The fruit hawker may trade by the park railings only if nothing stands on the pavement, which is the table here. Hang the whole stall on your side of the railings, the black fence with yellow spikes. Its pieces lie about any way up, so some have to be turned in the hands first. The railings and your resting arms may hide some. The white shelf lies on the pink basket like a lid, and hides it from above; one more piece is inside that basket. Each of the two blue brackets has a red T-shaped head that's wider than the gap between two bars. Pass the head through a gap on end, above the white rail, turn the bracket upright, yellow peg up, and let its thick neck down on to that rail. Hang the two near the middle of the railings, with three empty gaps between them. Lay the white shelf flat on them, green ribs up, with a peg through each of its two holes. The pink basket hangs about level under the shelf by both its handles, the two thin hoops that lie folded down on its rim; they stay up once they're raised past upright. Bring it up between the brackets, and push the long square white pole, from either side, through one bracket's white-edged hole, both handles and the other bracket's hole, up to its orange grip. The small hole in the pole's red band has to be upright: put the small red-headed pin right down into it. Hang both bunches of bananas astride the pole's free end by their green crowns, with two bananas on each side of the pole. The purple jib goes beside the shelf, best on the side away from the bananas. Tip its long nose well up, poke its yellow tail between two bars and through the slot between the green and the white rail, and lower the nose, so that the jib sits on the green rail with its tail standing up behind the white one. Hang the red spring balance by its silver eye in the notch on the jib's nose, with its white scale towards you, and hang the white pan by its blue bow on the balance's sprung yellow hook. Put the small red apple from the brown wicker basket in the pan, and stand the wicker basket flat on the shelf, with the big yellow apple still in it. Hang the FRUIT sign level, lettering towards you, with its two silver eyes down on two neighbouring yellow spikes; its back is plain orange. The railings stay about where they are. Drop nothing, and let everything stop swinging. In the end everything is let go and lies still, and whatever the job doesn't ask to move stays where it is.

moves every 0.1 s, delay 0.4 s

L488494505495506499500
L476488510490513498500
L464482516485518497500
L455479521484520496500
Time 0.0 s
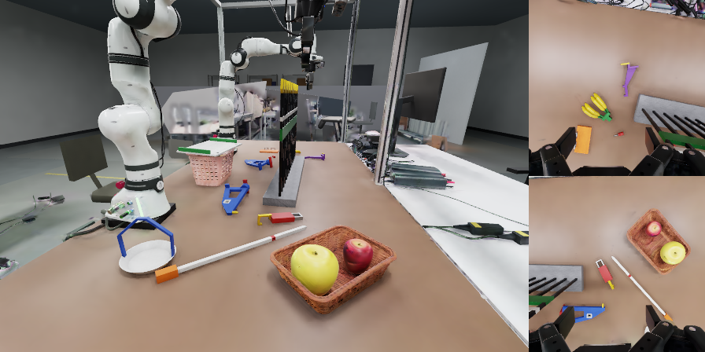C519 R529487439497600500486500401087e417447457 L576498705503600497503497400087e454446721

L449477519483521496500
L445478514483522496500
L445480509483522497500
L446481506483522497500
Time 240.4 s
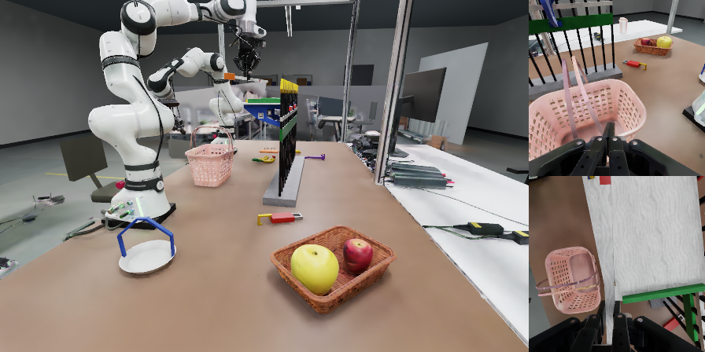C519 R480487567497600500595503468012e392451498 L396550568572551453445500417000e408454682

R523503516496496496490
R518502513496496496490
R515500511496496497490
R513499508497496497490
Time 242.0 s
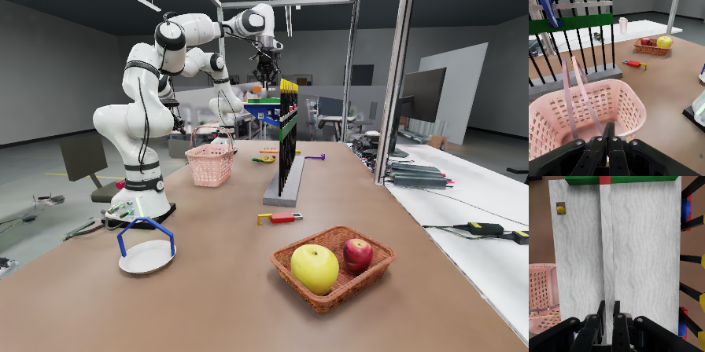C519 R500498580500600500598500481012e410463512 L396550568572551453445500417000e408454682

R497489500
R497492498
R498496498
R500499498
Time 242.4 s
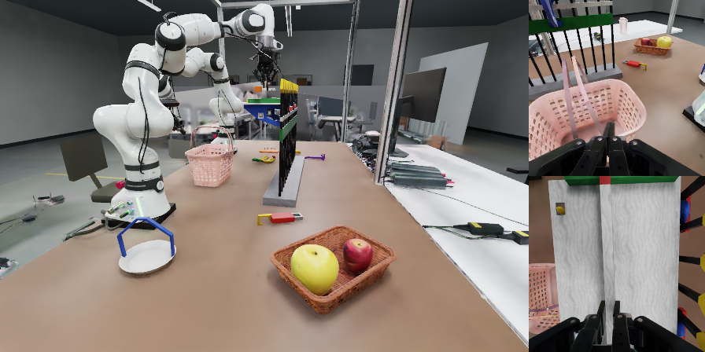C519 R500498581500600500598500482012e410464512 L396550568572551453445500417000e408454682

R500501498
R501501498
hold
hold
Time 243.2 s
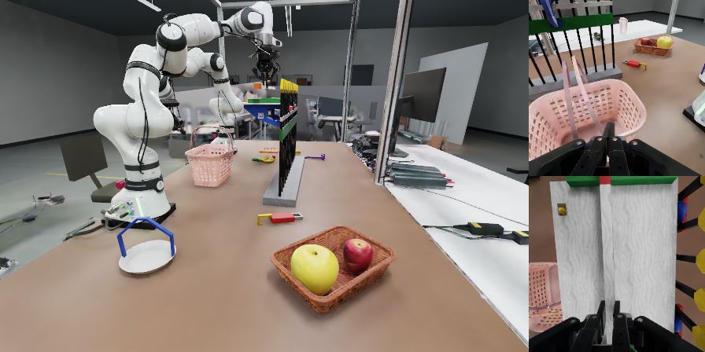C519 R500496581502600498598498481012e410464513 L396550568572551453445500417000e408454682

R498516499
R498525499
R499531500
R501529500
R501525499
R502520498
R502517497501497499490
R502513498501497499490
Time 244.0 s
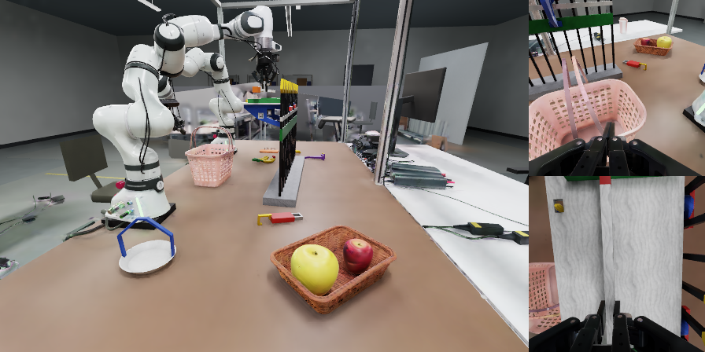C519 R499501581501600497598499480012e408464513 L396550568572551453445500417000e408454682

R502509498501497499490
R502507498501497499490
R502505498502497499490
R502505499502497498528
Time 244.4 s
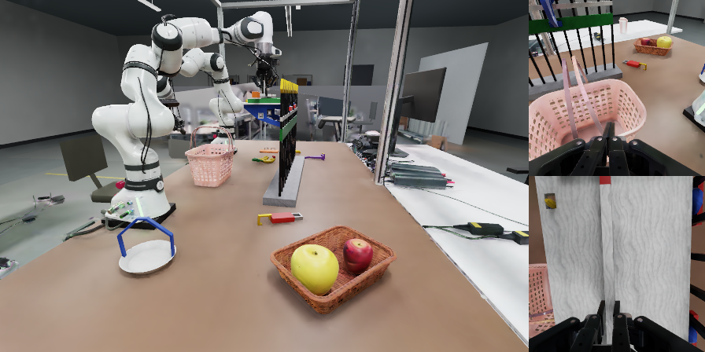C519 R499505581500600497598499479012e406464514 L396550568572551453445500417000e408454682

R502505499502497499528
R499504499501497500527
R498503499501498500518
R499502499501499500508
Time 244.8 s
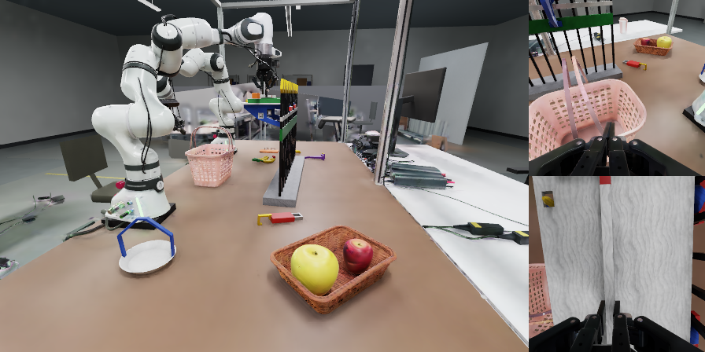C519 R500506581501600497598498479012e405464514 L396550568572551453445500417000e408454682

hold
hold
hold
hold
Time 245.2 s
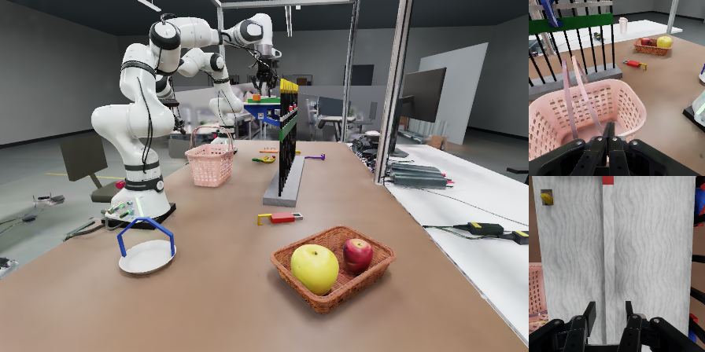C519 R500507580502600497598497481040e404463513 L396550568572551453445500417000e408454682

hold
hold
hold
R501494501
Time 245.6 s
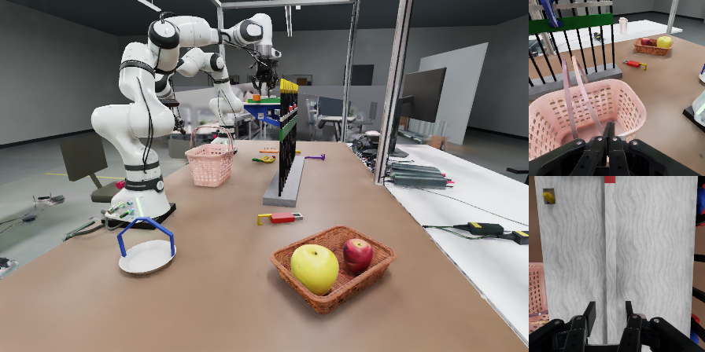C519 R499507580502600498598498482040e403462512 L396550568572551453445500417000e408454682

R501488501
R500476501
R500465501
R498456500
R498451500
R497463501
R498478502499502502500
R497493503498502502500
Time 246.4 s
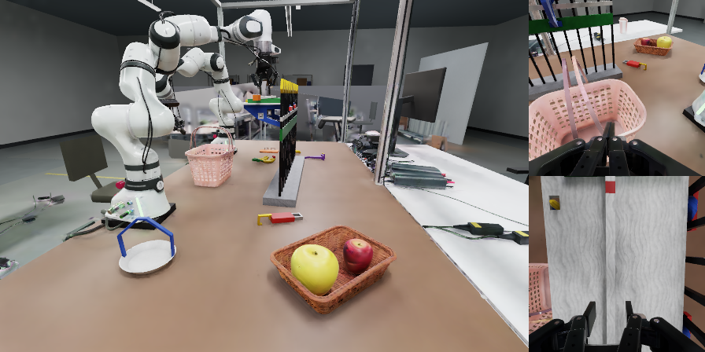C519 R500502580503600499598497483040e405462512 L396550568572551453445500417000e408454682

R497501504498502502500
R497504505497502502500
R497504504498502502500
R499502503
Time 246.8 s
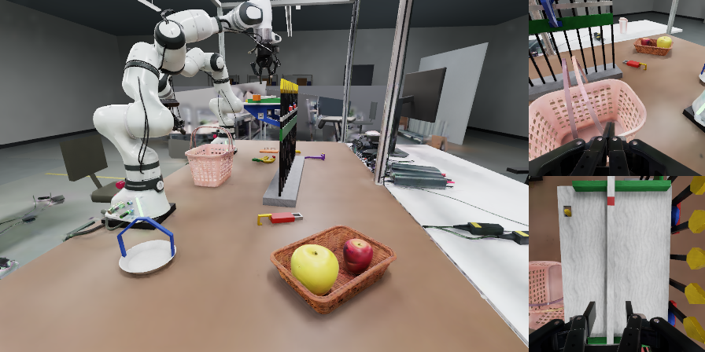C519 R500491579503600500599497483040e410463511 L396550568572551453445500417000e408454682

R500499503
R499496502
R498495501
R498495500
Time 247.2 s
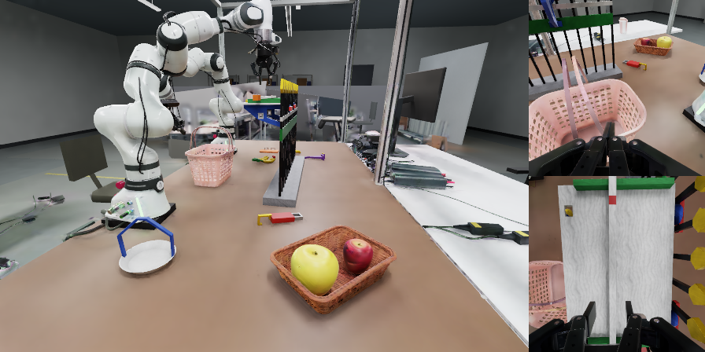C519 R499492580501600498598498482040e412464512 L396550568572551453445500417000e408454682

R499497499
R499499499
hold
hold
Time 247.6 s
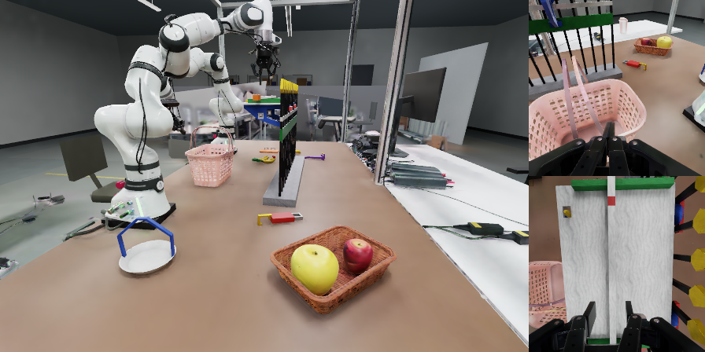C519 R499492581502600498598498482040e414465513 L396550568572551453445500417000e408454682

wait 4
R498501500e499499500
R497502502501502501500e497499500
R496504505501504500500e495499501
R495506508502507500500e491499503
R494507512503510499500e488499504
R495508516504513499500e484499506
R496509520506516498500e481500507
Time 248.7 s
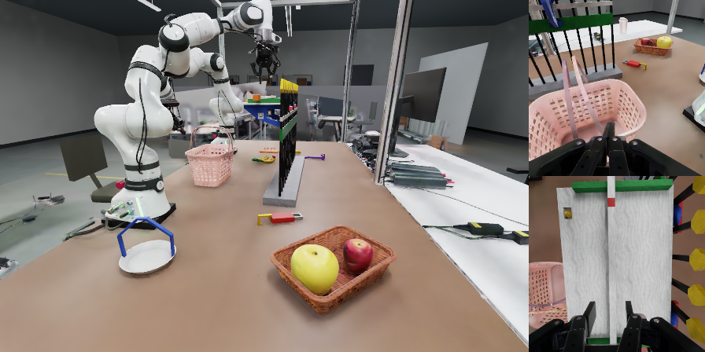C519 R499491581502600498598498480040e413465513 L396550568572551453445500417000e408454682

R498510523507518497500e478500508
R498511524508521496500e474501509
R497510525508524496500e470501509
R496508525510526497500e467501509
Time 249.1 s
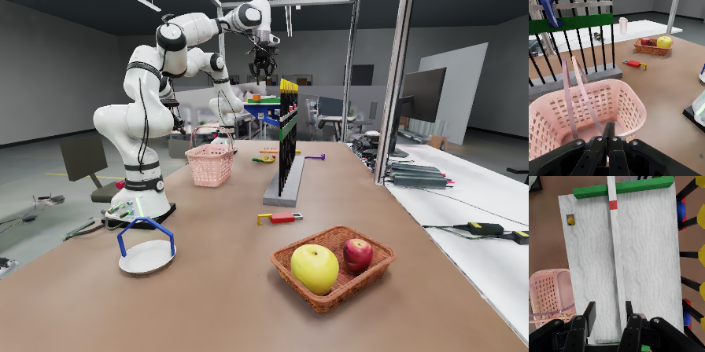C519 R495492584500600502595501470040e409465514 L396550568572551453445500417000e408454682

R495505524512529497500e465501507
R496500523514531497500e461500506
R495495521515533498500e458500504
R494489519518535499500e455500502
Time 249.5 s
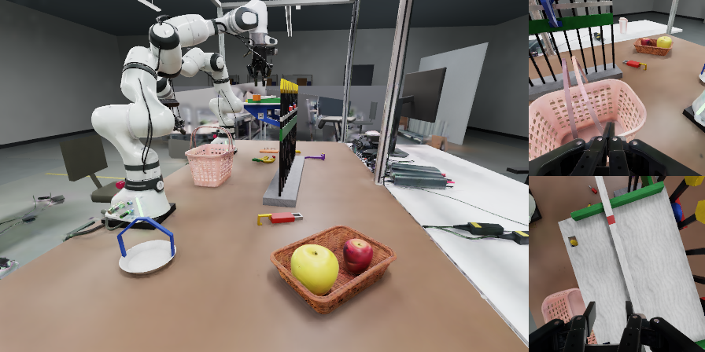C519 R492493591501599510586504450040e402464515 L396550568572551453445500417000e408454682

R494483516520537500500e452500499
R493477513523539501500e449500496
R492471509525540503500e447501492
R491464504528540505500e445501489
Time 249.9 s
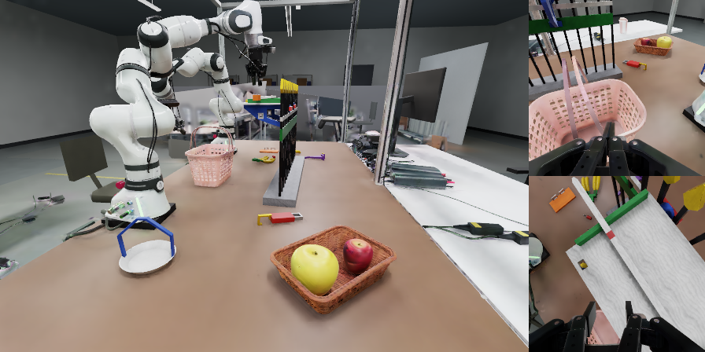C519 R488491597506597525566515426040e391463515 L396550568572551453445500417000e408454682

R491458497531540508500e445502485
R491452490533540510500e444502481
R491448482536540514500e444503477
R490444474538540517500e444503472
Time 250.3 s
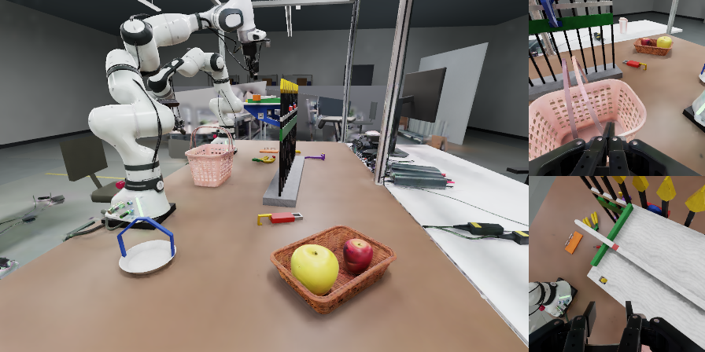C519 R484480601514588545533539414040e378462512 L396550568572551453445500417000e408454682

R489443466541538521500e445504467
R489443457543536524500e446505463
R490446448545534528500e448506458
R492451439546532532500e451507454
